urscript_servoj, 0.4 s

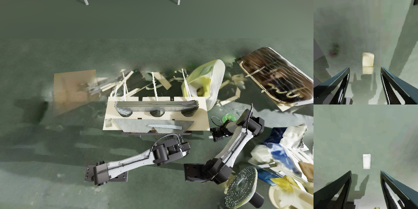R joints -44 177 85 1 -1 37, 242 -482 58, 1 1 -100, -99 -16 -1, 64. L joints -73 182 105 -13 -1 24, 121 -125 55, 2 2 -100, -99 11 -2, 70. Camera 57 -2 1138, 41 0 -91, -1 -100 0
servoj([-0.7713, 3.0868, 1.4917, 0.0202, -0.0173, 0.6393]) # right
rq_move(89) # right
servoj([-1.2677, 3.1785, 1.8327, -0.2349, -0.0220, 0.4105]) # left
rq_move(74) # left

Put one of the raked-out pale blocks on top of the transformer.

servoj([-0.7763, 3.1324, 1.5399, 0.0176, -0.0173, 0.6342]) # right
rq_move(88) # right
servoj([-1.2809, 3.2262, 1.8707, -0.2224, -0.0075, 0.4101]) # left
